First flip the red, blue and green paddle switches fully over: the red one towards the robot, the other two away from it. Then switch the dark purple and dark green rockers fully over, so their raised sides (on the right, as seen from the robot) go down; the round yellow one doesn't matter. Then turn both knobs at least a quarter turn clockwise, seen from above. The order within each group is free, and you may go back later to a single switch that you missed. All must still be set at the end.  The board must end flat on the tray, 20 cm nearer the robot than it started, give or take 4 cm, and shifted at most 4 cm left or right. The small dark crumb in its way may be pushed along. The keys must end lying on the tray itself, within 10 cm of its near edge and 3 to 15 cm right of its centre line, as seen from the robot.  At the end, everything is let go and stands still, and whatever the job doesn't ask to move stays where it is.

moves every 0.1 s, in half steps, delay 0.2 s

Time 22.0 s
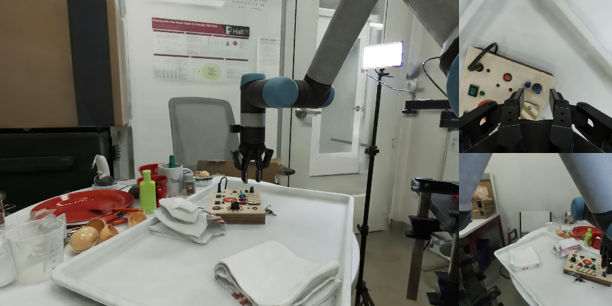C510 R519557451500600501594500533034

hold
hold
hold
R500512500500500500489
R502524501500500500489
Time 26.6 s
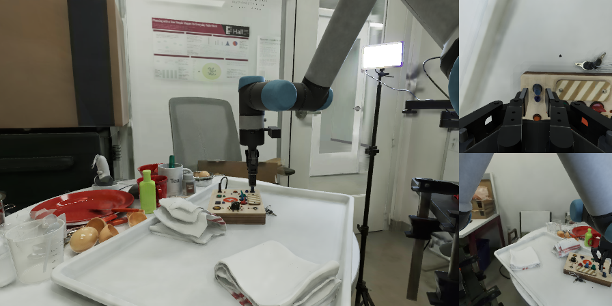C510 R520557451503600502499502400024

R500474500
R499486502
R499494502
R499496502
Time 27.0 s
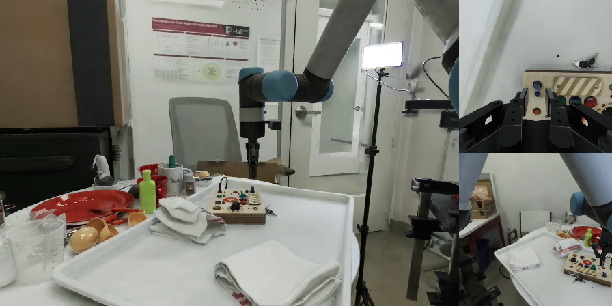C510 R520553451503600502499502400024

R500496500
R499496502
hold
hold
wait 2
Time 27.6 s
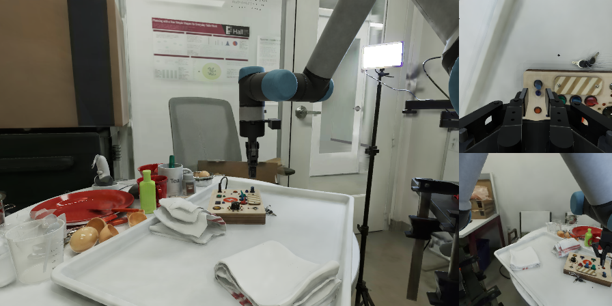C510 R520552451503600503499503400024

R455506487499502502500
R358520450497502505500
R270536406495502506500
R283538397496500505500
R383526435
R466512477
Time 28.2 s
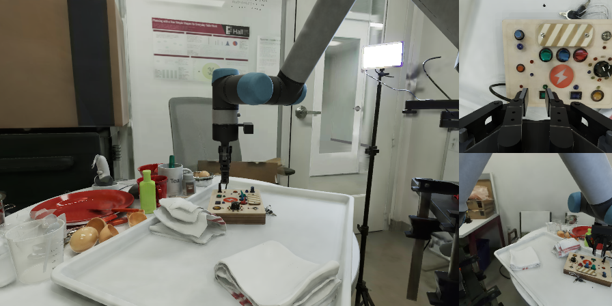C510 R489556439499600501498501400024

R499506497
R501506498
R501506498
R501506498
R501504498
hold
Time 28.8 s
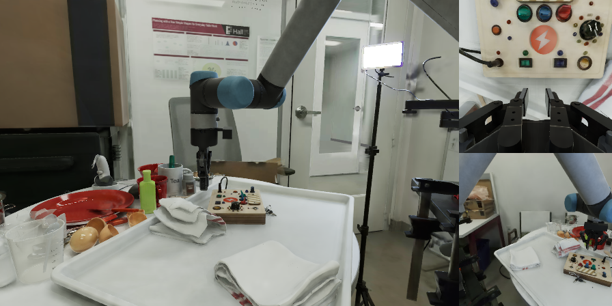C510 R484557436499600501499501400024

hold
hold
R500512504499500502540
R500522509498500504540
R499522511498500504540
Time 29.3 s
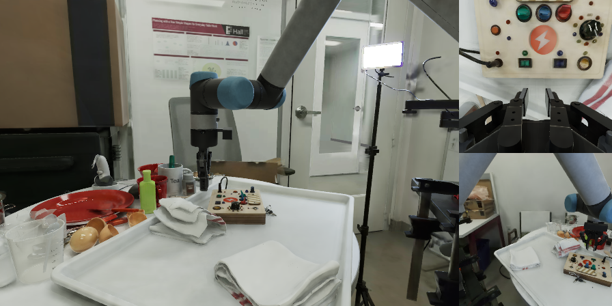C510 R484558436499600500498500400026

R498522513501500503538
R499524515502500501527
R501518512502500501515
R501518512
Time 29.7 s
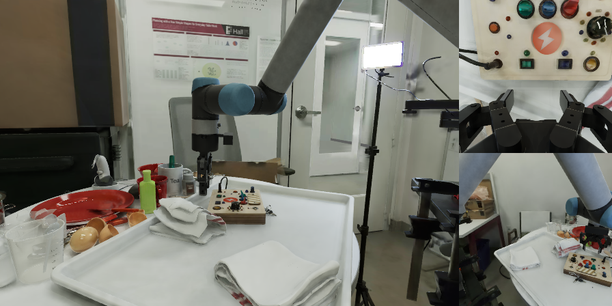C510 R484562438497600500498500400072

R499520511
R499530511
R500530509
R504526506
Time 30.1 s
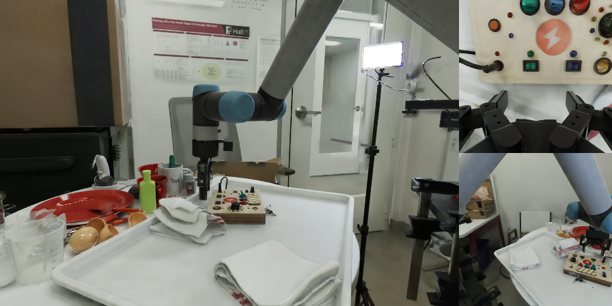C510 R484566439497600500498500400076

R504520506
R509510504
R512506503500502500500
R517500506500506500500
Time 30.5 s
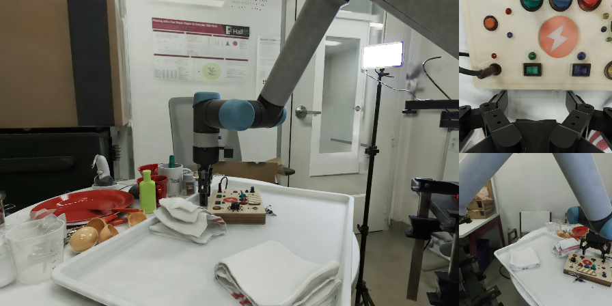C510 R485570439497600500498500400076

R520498509500508500500
R526496510500512500500
R528496511500512500500
R531496510501514498500
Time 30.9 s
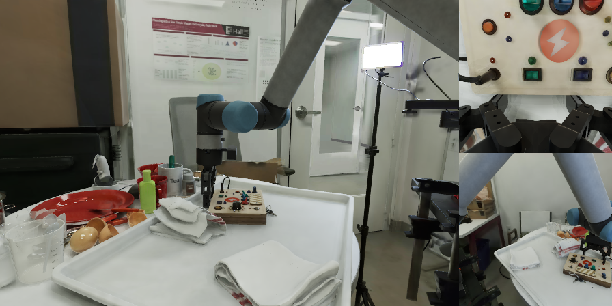C510 R488571440498600500494500400076

R531494510501514498500
R533494509501514498500
R532494511502514501500
R532494511503514499500
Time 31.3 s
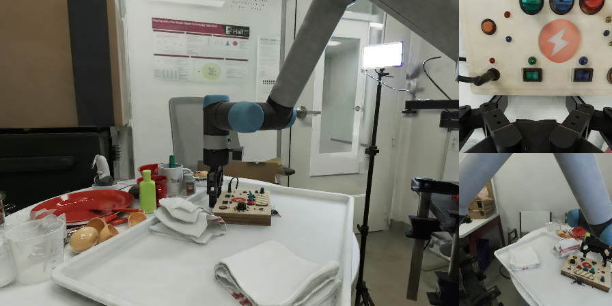C510 R494572441499600499486499401076

R531492508501514498500
R532492507501514498500
R532494507500514500500
R532494507500514500500
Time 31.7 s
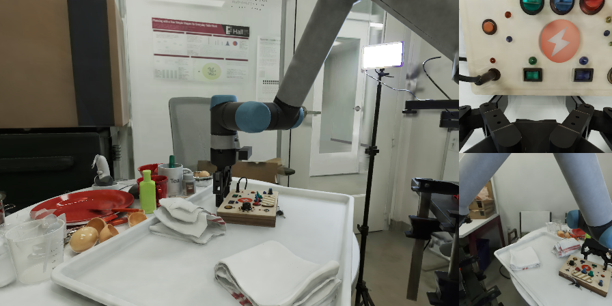C510 R499572442500600500478499403076

R533494505501514498500
R533492505501514498500
R533494505503514499500
R531492504502514501500
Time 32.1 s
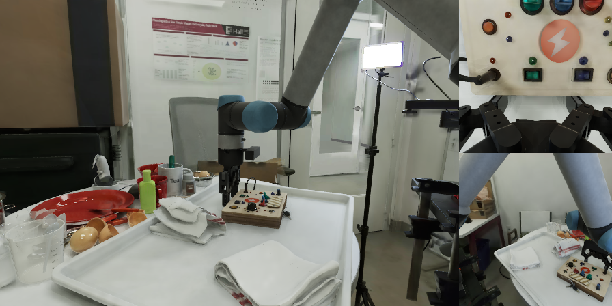C510 R505572443500600499469500405076

R532494502502514501500
R532492502500514500500
R532494502500514500500
R531492499502514501500
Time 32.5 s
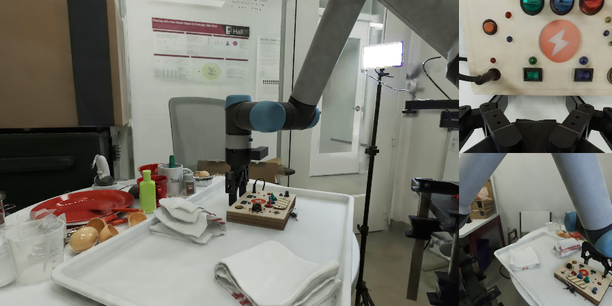C510 R510572443500600500462500407076

R531494499502514501500
R532494498502514501500
R531494499500514500500
R532494498502514501500
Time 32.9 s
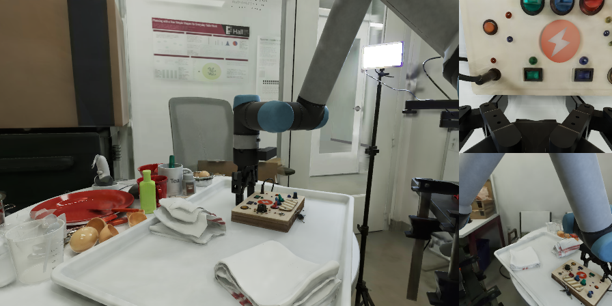C510 R515572442500600500455500411076

R532494498502514501500
R532494493502512501500
R530492492500510500500
R528494491500508500500
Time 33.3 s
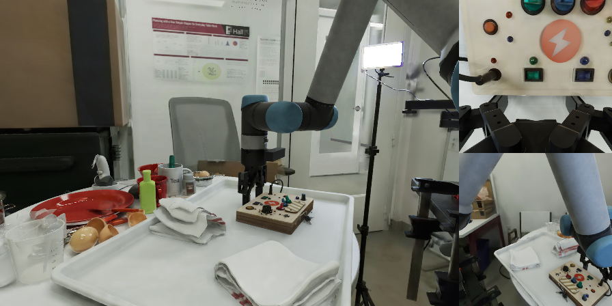C510 R521572441500600500446500416076

R529494490502506501500
R528494487502506501500
R528494487
R526494488
